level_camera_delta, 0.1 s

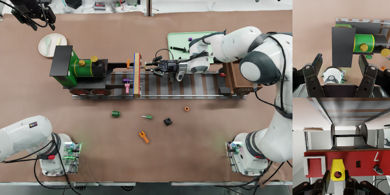R 0 891 528, -100 -2 -3, 3 1 -100, 29. L -438 583 536, -1 100 -1, 100 1 4, 70. Camera 1039, -1 94 35, 100 1 0

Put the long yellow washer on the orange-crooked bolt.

R502497497500501500471 L500500500500500500499
